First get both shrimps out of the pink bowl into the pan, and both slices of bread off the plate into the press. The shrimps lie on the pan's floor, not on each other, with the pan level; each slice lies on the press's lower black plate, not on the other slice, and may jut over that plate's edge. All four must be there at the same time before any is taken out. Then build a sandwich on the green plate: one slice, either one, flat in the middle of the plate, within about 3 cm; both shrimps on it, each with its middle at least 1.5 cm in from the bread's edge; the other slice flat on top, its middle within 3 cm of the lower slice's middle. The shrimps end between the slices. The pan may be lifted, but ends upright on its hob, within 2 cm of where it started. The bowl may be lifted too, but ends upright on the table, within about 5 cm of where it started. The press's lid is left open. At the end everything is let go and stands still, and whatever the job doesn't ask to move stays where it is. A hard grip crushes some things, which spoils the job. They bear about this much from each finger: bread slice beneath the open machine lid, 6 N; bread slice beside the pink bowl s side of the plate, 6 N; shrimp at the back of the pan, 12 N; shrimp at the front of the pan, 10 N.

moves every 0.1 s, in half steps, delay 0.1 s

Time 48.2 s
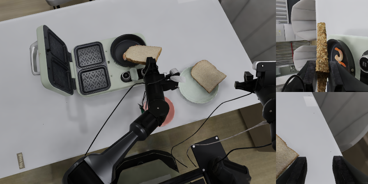C571 R602644314525564573596475489033 L506648331489537592506593464012

L405506532499478504500
L394506532499476504500
L416508526499482504500
L412508524497480503500
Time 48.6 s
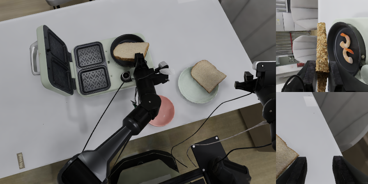C571 R602644314525564573596475489033 L497647334481537591509593464012

L402510523497478503500
L393510524497476503500
L417510519497482506500
L409510519499480504500
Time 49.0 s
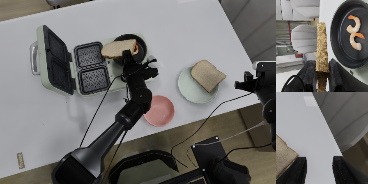C571 R602644314525564573596475489033 L486646336472538588513593464012

L399510518496478504500
L397510517497476503500
L414510513497480503500
L420512510497482506500
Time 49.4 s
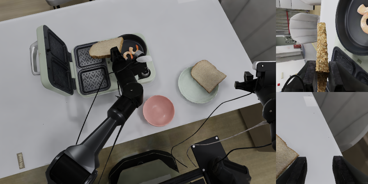C571 R602644314525564573596475489033 L474646338463539584517592465012

L425510510497484506500
L432510508497486506500
L438512508497488506500
L444512508499490504500
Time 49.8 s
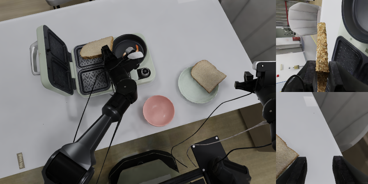C571 R602644314525564573596475489033 L467646339457539581519592466012

L447512508497490506500
L451512506497492506500
L452512507499492504500
L452512507499492504500
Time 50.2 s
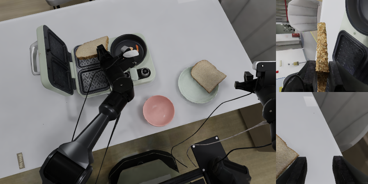C571 R602644314525564573596475489033 L463646339454539580521592466012

L454512506497492506500
L459512506497492506500
L465512506497494506500
L469510507497496506500
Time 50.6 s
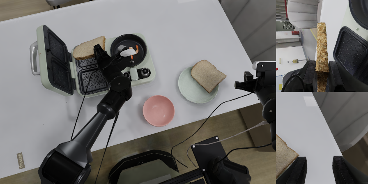C571 R602644314525564573596475489033 L460646339452540578522592467012

L472510507499498504500
L472510507500498506500
L472510507500498506500
L478508506
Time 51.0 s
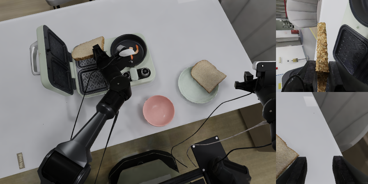C571 R602644314525564573596475489033 L458647339451540577522592467012

L489506506
L496504504
L500504503
L501506501
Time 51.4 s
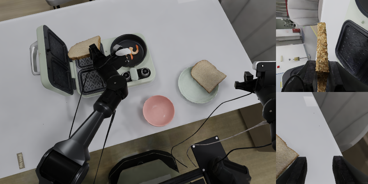C571 R602644314525564573596475489033 L456647340450539577520592467012

L503504500
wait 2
L496524504
L492544509
L489560512
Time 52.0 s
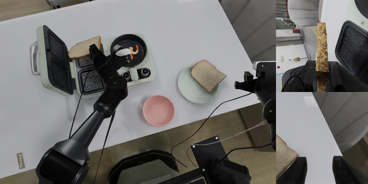C571 R602644314525564573596475489033 L456648340450538578520592468012

L488568513
L488560510
L490552507
L494536503
